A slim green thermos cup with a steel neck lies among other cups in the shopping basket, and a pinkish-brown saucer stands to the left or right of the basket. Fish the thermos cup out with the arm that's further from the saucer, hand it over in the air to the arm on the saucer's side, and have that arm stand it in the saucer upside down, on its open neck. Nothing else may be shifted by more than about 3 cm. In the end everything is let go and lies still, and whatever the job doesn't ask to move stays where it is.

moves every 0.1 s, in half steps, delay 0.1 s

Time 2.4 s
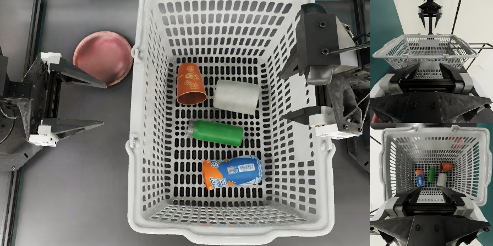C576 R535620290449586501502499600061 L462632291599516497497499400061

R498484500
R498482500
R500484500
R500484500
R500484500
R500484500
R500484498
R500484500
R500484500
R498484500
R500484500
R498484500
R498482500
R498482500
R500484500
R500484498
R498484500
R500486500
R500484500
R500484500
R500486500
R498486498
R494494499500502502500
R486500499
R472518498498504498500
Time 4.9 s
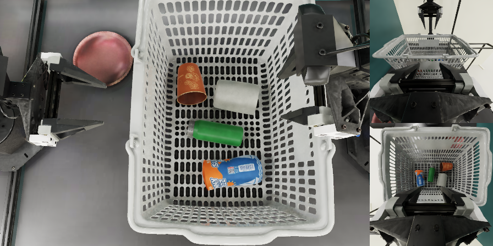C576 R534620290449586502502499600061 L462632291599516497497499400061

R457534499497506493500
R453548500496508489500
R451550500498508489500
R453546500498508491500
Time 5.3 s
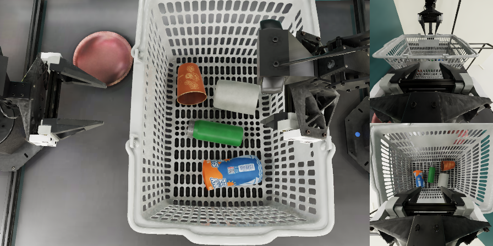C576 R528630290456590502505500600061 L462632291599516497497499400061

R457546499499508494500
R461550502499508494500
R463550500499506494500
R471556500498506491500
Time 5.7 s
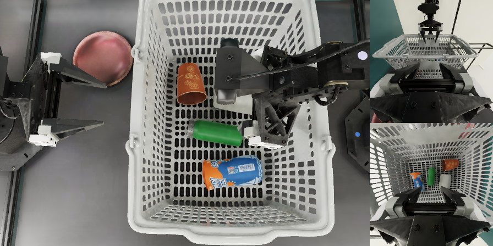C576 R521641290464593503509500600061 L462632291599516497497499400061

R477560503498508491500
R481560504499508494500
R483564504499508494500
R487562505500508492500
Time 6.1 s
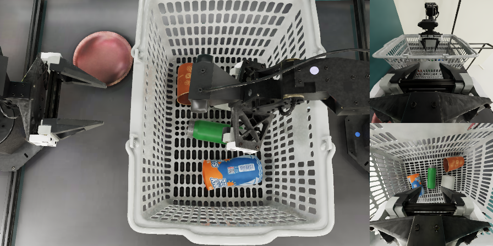C576 R516654290471596503513501599061 L462632291599516497497499400061

R489554504499506494500
R493536505
R493526505500504498500
R493520505500504498500
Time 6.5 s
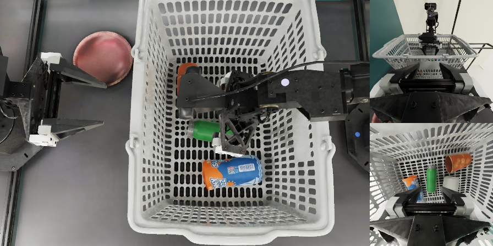C576 R514665290476597503515500599061 L462632291599516497497499400061

R495516505
R495510505500506500500
R495506505
R495502505
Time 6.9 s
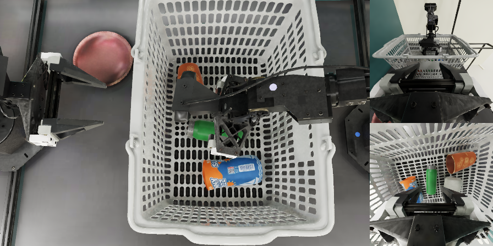C576 R514670290479598503517500599061 L462632291599516497497499400061

R495500505
R495502505500504502500
R495504503
R499498506
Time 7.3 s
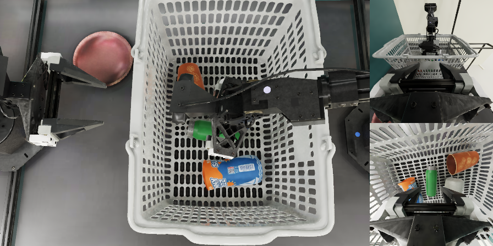C576 R513673290480598503517500599061 L462632291599516497497499400061

R497490505
R499488506
R499488506
R499486506
R499486506
R499486504
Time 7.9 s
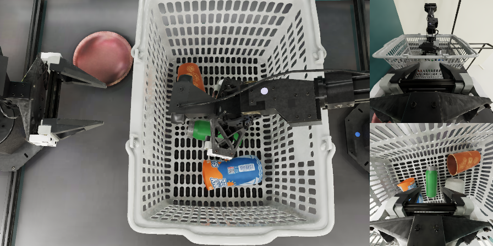C576 R513674290481598503518500598061 L462632291599516497497499400061

R499486504
R499488504
R500490502
R502494502
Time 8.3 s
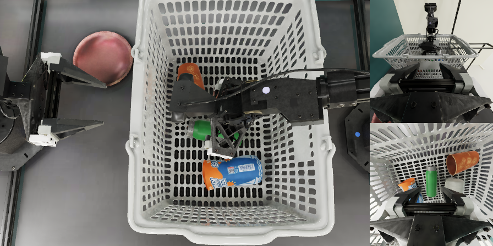C576 R512673290480598504518500598061 L462632291599516497497499400061

hold
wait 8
R500510502
R498516502
R498534500
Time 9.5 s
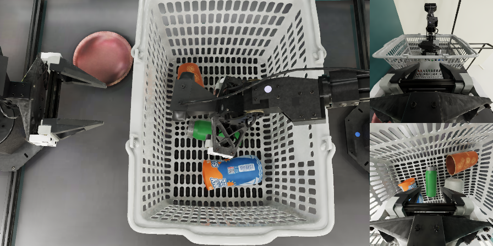C576 R512673291479598504518500598061 L462632291599516497497499400061

R496554499
R496568501
R496570501
R498552502
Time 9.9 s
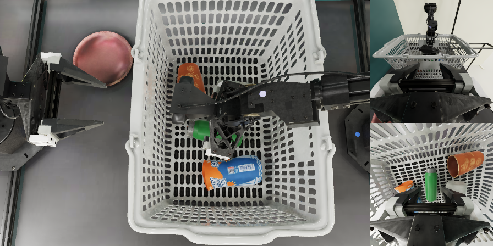C576 R512678291477597504518501598061 L462632291599516497497499400061

R498546502501498494500
R498544500
R498542500
R498532502
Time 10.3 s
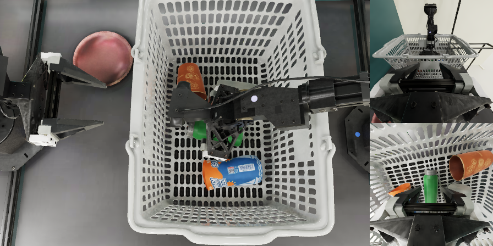C576 R510685291478598504518500598061 L462632291599516497497499400061

R500532500
R500530500
R500530500
R502530498
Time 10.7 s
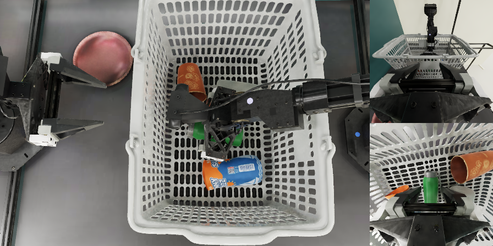C576 R510688291478598504518500598061 L462632291599516497497499400061

R502528500
R500526500
R502522500499500496460
R504516501499500496460
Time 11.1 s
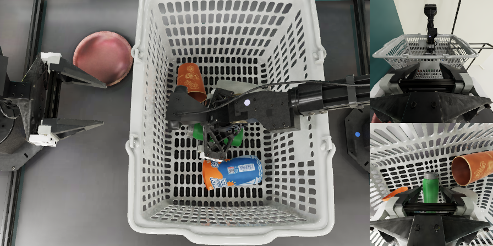C576 R509691291478598504518500598054 L462632291599516497497499400061

R504516501501500496460
R504512501500500498460
R504514499499500496460
R502512498
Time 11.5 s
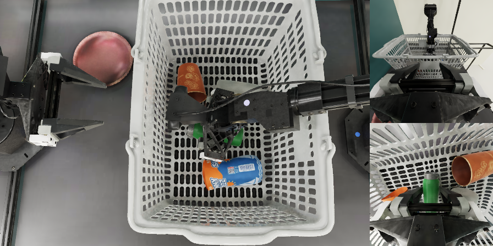C576 R509691291478598504518500598047 L462632291599516497497499400061

R504514501
R504512501
R504514501
R504512501
R502512500
R504514501
R504514501
R504514501
R504512501
R504514501
R504512501
R504512501
R504512501
R504514501
R502512500
R504512501
R502512500
R502512500
R502512500
R504512501
R506506499
R506498499
R511476498
R515456499
R512428501500506502490
R506406501499510506490
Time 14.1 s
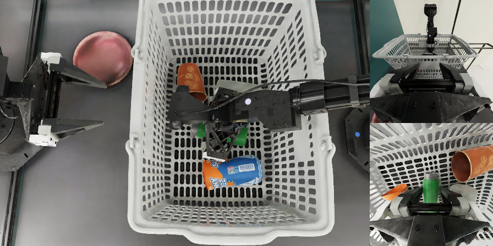C576 R512689291483598504519500598047 L462632291599516497497499400061

R500414500498510508490
R495412503496516509490
R495404505494522509490
R496404507494522507490
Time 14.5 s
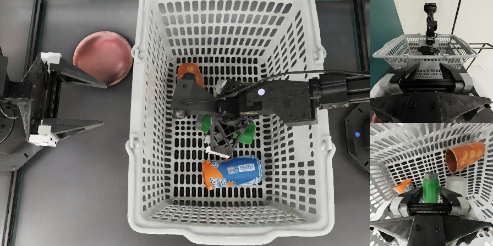C576 R514677292483598504527501596047 L462632291599516497497499400061

R496402507494524509490
R496400507494526509490
R494402507494526509490
R496400509494528509490
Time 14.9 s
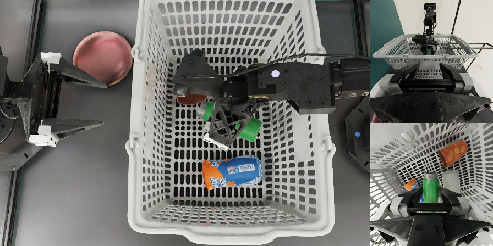C576 R515663293482598503542505590047 L462632291599516497497499400061

R496398509494532509490
R498406508494528509490
R498408510494532509490
R494404511492538508490
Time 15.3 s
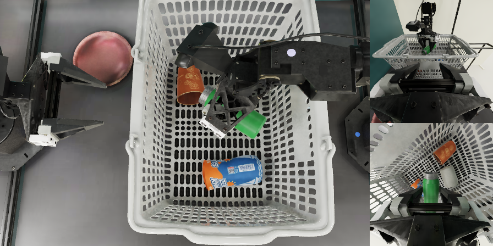C576 R515650295481598502559509580047 L462632291599516497497499400061

R491414512490540510490
R491428512490542510490
R489442512490542508490
R488452510490542508490
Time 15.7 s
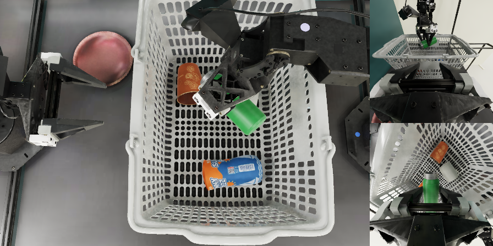C576 R515641297480598501575514564047 L462632291599516497497499400061

R486460509490540506490
R485466511489542506490
R485468511489542506490
R485470513489542504490
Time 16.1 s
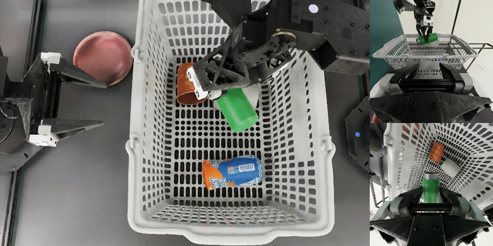C576 R513633299477597500591521537047 L462632291599516497497499400061

R485470511491540504490
R486472509489540504490
R486474507489540504490
R488478508489542504490
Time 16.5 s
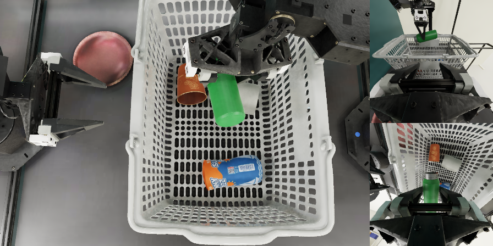C576 R512630301476597499597523509047 L462632291599516497497499400061

R488478508489542504490 L502494500
R489480506489540504490 L504492501499500504500
R490480506489540504490 L509480504500500508500
R490480506489542504490 L513470505502498511500
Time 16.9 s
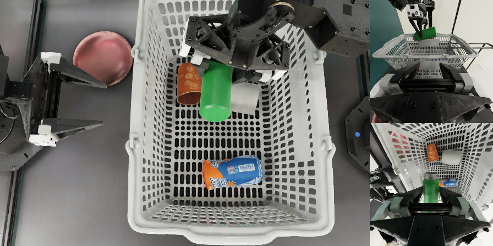C576 R511627302476597499596524484047 L462632291599517497497498400061

R490480506487542503490 L517458508501498513500
R490480506487540503490 L521452509501498515500
R490482506489540504490 L523448509501498516500
R490482506489540504490 L523446509502498517500
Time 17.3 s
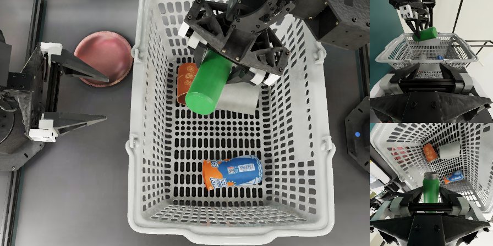C576 R510625303474597497586522454047 L465625292597526498498499400061

R491480504489540504490 L522448511501498516500
R491484504487542503490 L524448511501498515500
R491484504487542503490 L527452518501496513500
R493484505487540501490 L527456518501494513500
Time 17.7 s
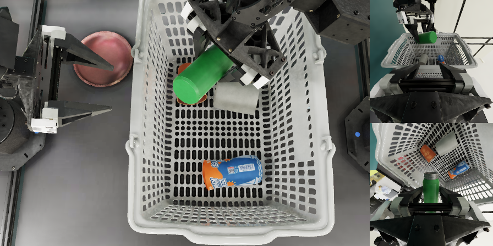C576 R509623304473596497570518431047 L470617294593536499500499400061

R493482503487540503490 L530460523502494511500
R493482505487540503490 L531462525500494510500
R493482505487540503490 L535464528500492508500
R491484502487538501490 L533464528500492508500
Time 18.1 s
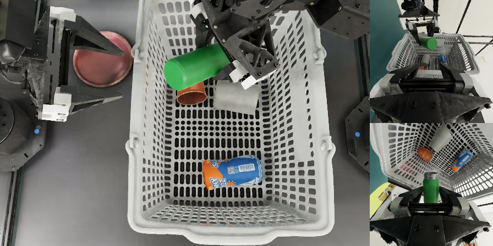C576 R508621304472596496549511413047 L475612298590543503503499400061

R493488503491526502490 L521472517501494504500
R494488501493522503490 L519474516499494504500
R496488501493522503490 L517474516
R494488501493520503490 L517476518500496502500
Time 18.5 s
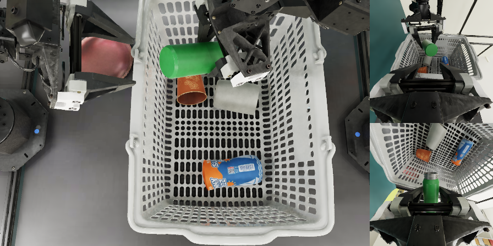C576 R508620305471596496532505405047 L479608301588547506507499400061

R494490501496514501490 L512478513502496502500
R496490501496512501490 L510480510
R496490501496512501490 L508480508500498500500
R496492501496512501490 L510480510500496500500
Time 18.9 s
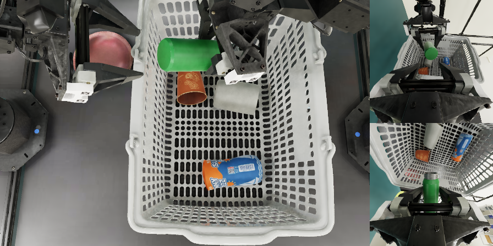C576 R507619305471595496522502402047 L482606303587549507509500400061

R496492499495510503490 L510480510
R496490499497510503490 L507480508500498500500
R498490500498508502490 L506482510
R498490500 L503484507
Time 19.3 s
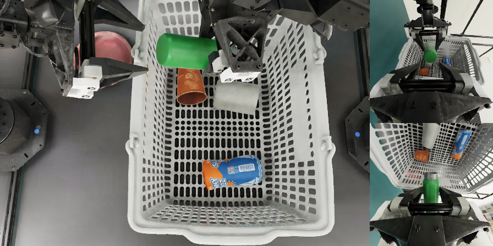C576 R507619305470595495515500401047 L484605304586550508510499400061

R498492498 L501486504
R496494499 L498488502
R496494499 L498488502
R496494499 L498490502
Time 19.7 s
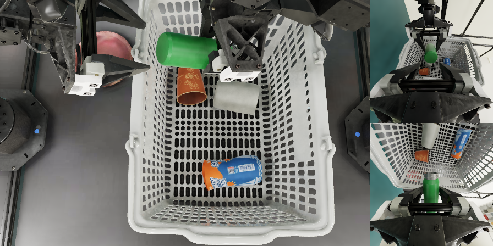C576 R507619305470595495514500401047 L484605305586551508510499401061

R496494499 L498488502
R496494499 L498488500
R498492500 L498490502
R498494500 L498490502
R498494498 L498490502
R498496500 L498492500
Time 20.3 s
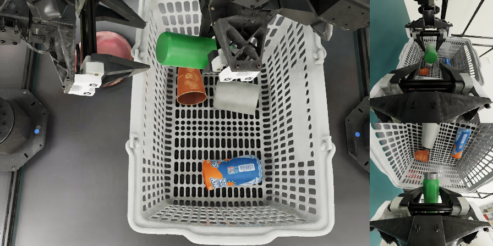C576 R507619305470595495514500401047 L484604305586550508510499401061

R498496500 L498490502
R498494500 L498492502
R498496498 L498492500
R498496500 L498492502
R498496498 L498492502
L498490502
L498490502
L498492502
L498492502
L498490502
L498490502
L498490502
L498490502
L498490502
L502490502
L504488501502498500500
L508486500
L511484496
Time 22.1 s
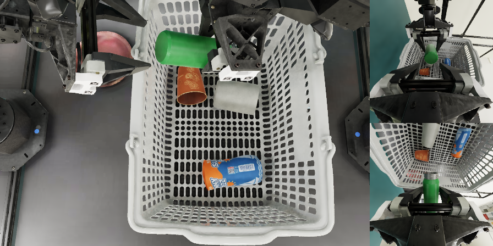C576 R507618305470595495514500401047 L485604305586551509511499401061

L510484492
L511488494
L513492495
L510492494
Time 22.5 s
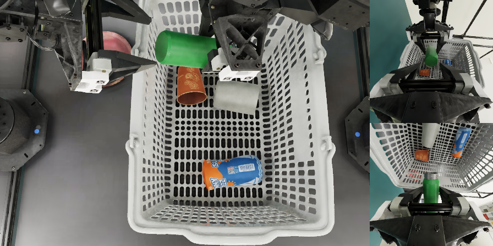C576 R507618305470595495514500401047 L487603305585551510512500401061

L509494496
L511496496
L511496498
L513498499
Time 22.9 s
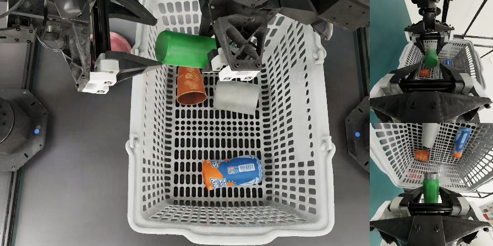C576 R507618305470595495514500401047 L488604305585552510512500401061

L513498497
L511496498
L511496496
L513498499
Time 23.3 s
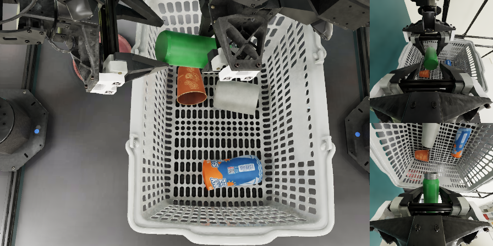C576 R507618305470595495514500401047 L491605305585552510512500401061

L511496498
L511496496
L513496499
L511496498
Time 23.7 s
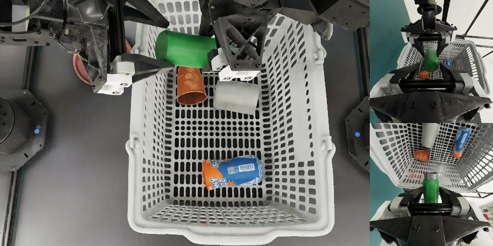C576 R507618305470595495514500401047 L493606306585552510512500401061

L511496498
L513496499
L511494498
L510494500
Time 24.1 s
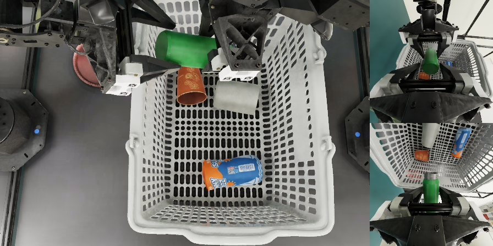C576 R507618305470595495514500401047 L495608306585552510512500401061

L513494499
L511494498
L510494500
L508492500
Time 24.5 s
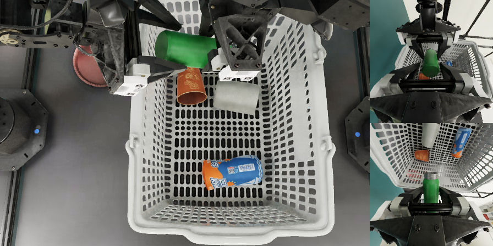C576 R507618305470595495514500401047 L497609306585552510512500401061

L505492497501500496460
L502490498500500498460
L500486500501500496460
L500486500501500496460
